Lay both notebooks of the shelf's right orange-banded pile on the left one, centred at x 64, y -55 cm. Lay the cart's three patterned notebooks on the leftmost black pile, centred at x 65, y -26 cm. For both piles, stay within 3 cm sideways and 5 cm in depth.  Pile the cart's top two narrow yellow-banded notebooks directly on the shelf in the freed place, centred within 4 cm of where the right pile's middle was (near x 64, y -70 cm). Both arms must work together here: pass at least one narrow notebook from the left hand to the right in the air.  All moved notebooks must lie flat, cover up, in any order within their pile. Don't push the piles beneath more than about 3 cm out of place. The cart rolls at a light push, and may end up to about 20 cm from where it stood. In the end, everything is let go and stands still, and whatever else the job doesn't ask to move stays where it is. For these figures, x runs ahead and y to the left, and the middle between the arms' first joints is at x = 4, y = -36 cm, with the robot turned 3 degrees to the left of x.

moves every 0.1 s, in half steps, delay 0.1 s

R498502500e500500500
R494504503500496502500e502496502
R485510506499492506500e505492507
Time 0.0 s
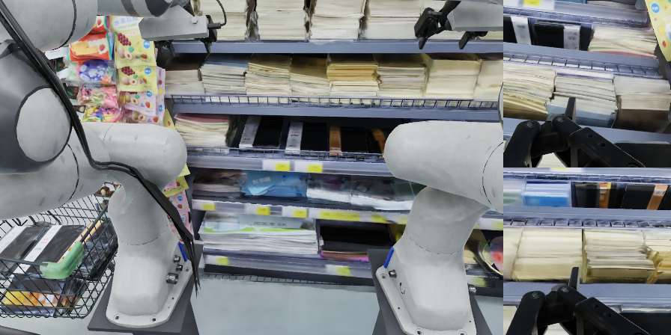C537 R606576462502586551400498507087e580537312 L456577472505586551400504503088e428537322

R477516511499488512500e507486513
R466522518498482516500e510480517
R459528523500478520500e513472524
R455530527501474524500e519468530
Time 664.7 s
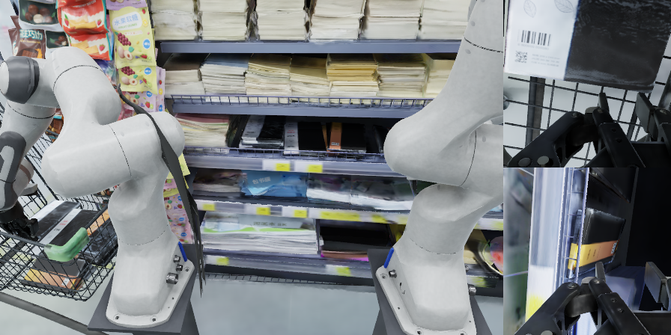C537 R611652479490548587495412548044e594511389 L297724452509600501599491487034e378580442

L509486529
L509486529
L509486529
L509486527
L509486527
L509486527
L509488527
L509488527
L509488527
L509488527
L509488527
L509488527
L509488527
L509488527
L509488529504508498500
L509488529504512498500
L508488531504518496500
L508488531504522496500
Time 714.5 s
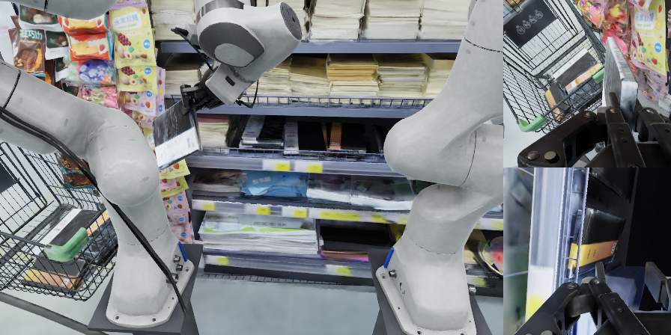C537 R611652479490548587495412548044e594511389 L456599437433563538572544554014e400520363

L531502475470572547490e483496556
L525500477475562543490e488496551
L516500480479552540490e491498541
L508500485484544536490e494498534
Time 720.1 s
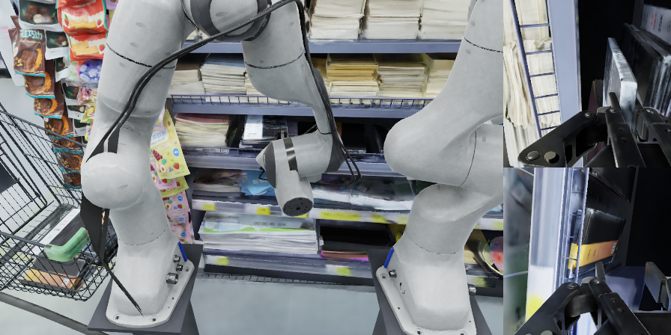C537 R611652479490548587495412548044e594511389 L510646485491505599498600494014e484529398

L480518518505496495490
L482518514503496494490
L485516510503496494490
L485516510501494492490
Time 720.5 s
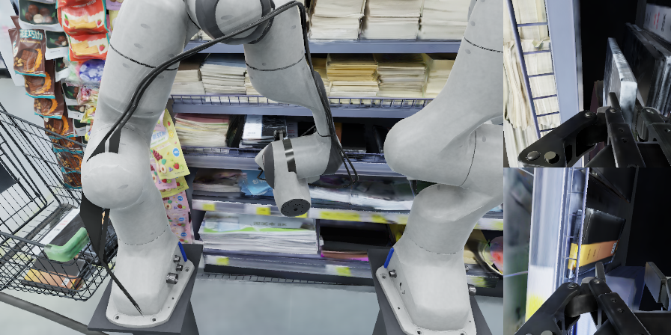C537 R611652479490548587495412548044e594511389 L510647487491504600497600496014e485530399

L483514510501494492490
L485514510501494494490
L487512507
L492508503
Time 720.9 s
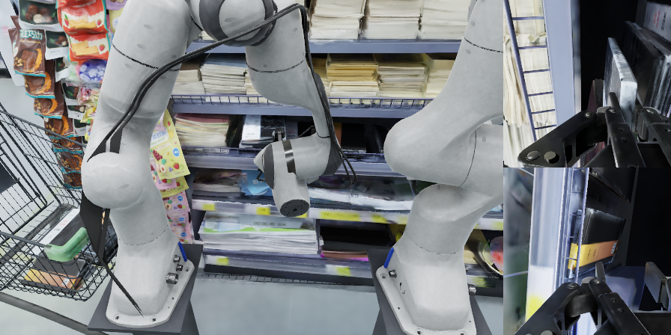C537 R611652479490548587495412548044e594511389 L509648488491504599500600496014e486531399

L496502500
hold
L498496496
L500496496
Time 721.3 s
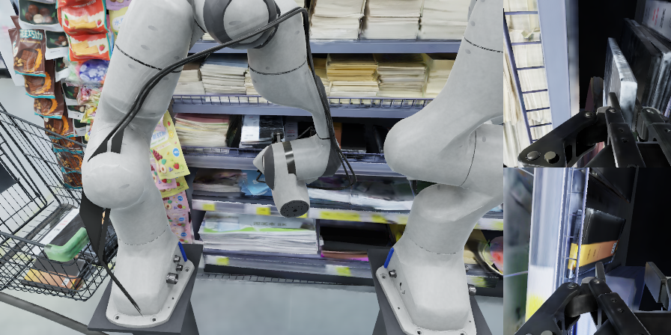C537 R611652479490548587495412548044e594511389 L508649488489504599501600496014e487532400

L500496496
L500496496
L500496496
L500496496
L500496496
L500496496
L501502526502506502490
L501508557506512501490
L502512581508518501490
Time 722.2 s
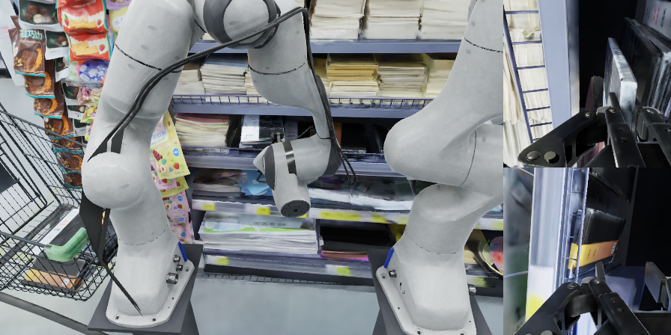C537 R611652479490548587495412548044e594511389 L508649489490503599501600497014e487532401

L498522598506518501490
L496530598506516501490
L500536589504514500490
L504538571500512500490
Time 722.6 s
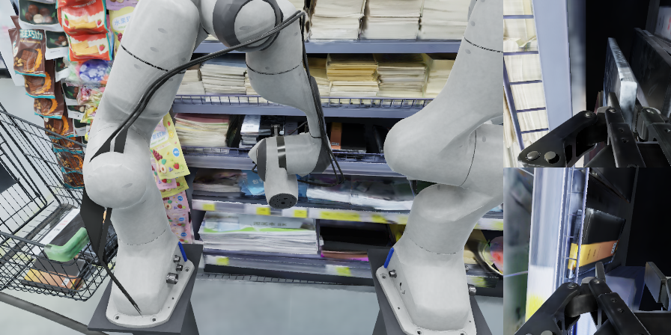C537 R611652479490548587495412548044e594511389 L508648501497498600499600502014e488534405

L507538559496510500490
L506536549494508499490
L505534545492506497490
L501532540492504497490
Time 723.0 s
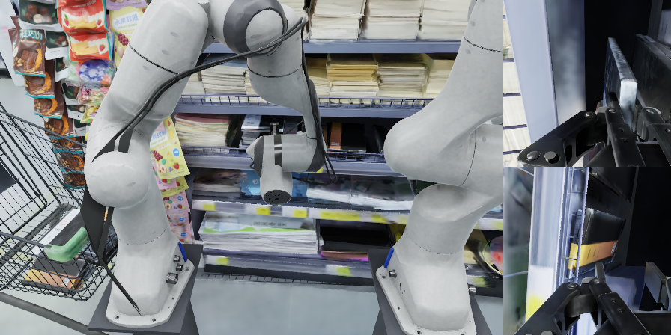C537 R611652479490548587495412548044e594511389 L508650508501497600499600503014e490537408

L499532538492504499490
L498530530492504499490
L499532528488502499490
L499536526484502498490
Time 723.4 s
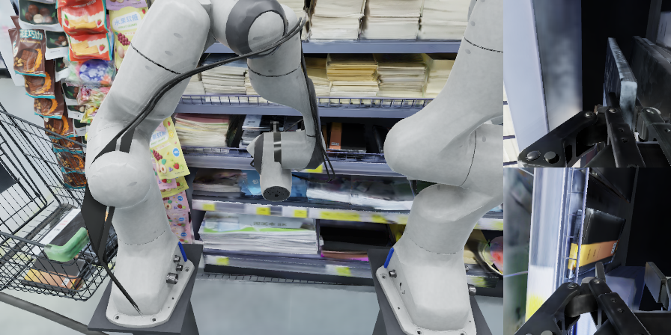C537 R611652479490548587495412548044e594511389 L509651511502498600499600502014e490538410

L499538526482502500490
L497530524486502500490
L496524520490502501490
L496518516492502501490
